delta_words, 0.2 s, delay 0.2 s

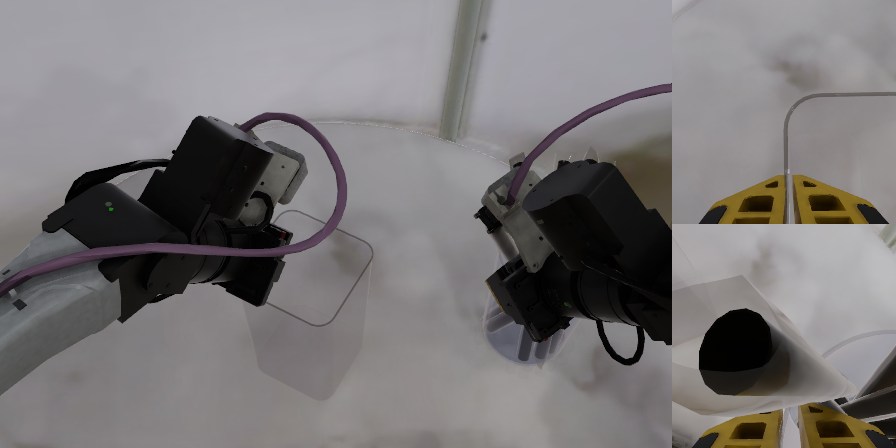R 160 715 408, -35 79 50, 79 -4 62, 8. L -70 716 440, 30 81 50, 87 -2 -49, 2. Camera 897, 0 84 55, 100 0 0

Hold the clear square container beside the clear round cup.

R right 1 down 1 tipright 1 close 8 L right 1 up 12 away 2 tipaway 1 tipright 1 close 2
